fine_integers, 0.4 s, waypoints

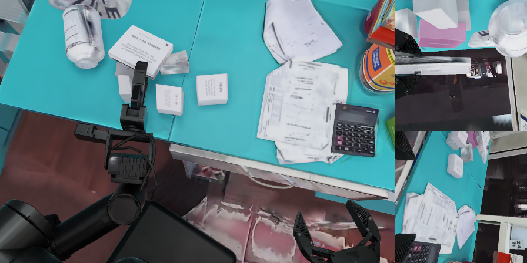R 368 -183 168, 64 64 -42, 70 -71 0, 103. L 426 330 123, 88 47 -8, 12 -4 99, 26. Camera 210 24 845, 21 13 -97, 54 -84 0
36837,-18264,16771,-21733,-8936,-13852,10300,42630,32969,12284,10685,16096,15628,2647

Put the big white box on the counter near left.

36828,-18271,16772,-21729,-8934,-13848,10300,42375,33599,13621,11244,15811,15604,2229
